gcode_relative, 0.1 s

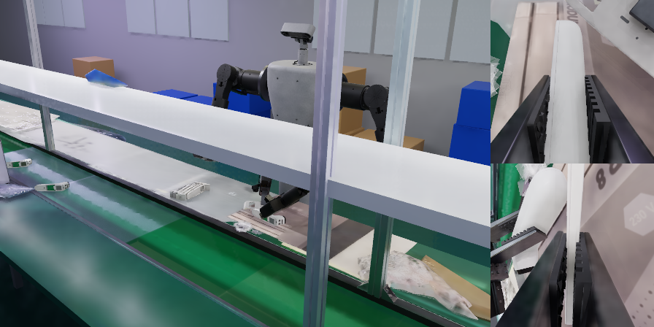R 351 80 50, 64 43 -64, -45 -47 -76, 4. L 415 139 41, -6 -74 -67, -100 7 0, 18. Camera 1703 1194 864, -70 -63 -34, -67 74 0

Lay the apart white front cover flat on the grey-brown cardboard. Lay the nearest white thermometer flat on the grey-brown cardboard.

T1 G91 G1 X1.1 Y0.3 Z-1.2 A-0.1 B-0.1 C0.0 S0.0
T2 G91 G1 X-0.1 Y0.1 Z-1.0 A0.0 B0.0 C0.0 S0.0
